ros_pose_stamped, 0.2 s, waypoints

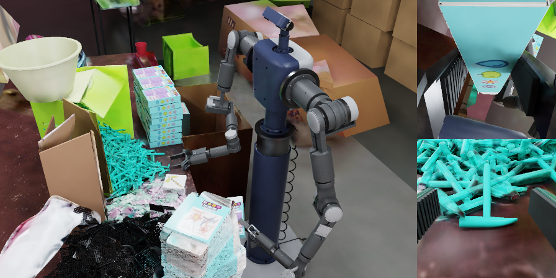R 477 -166 38, 90 -33 -27, -34 -94 0, 72. L 245 217 -101, 36 -93 8, 33 21 92, 35. Camera 869 1473 1329, -28 -78 -56, -94 34 0
right_pose: {position: {x: 0.4767, y: -0.1658, z: 0.0378}, orientation: {x: 0.786, y: -0.137, z: 0.593, w: 0.105}}
right_gripper: {position: 0.0725}
left_pose: {position: {x: 0.2450, y: 0.2173, z: -0.1005}, orientation: {x: 0.628, y: 0.253, z: -0.011, w: 0.735}}
left_gripper: {position: 0.0346}

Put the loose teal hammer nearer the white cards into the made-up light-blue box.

right_pose: {position: {x: 0.4767, y: -0.1660, z: 0.0375}, orientation: {x: 0.786, y: -0.136, z: 0.593, w: 0.105}}
right_gripper: {position: 0.0746}
left_pose: {position: {x: 0.2466, y: 0.2153, z: -0.0989}, orientation: {x: 0.627, y: 0.256, z: -0.012, w: 0.735}}
left_gripper: {position: 0.0318}
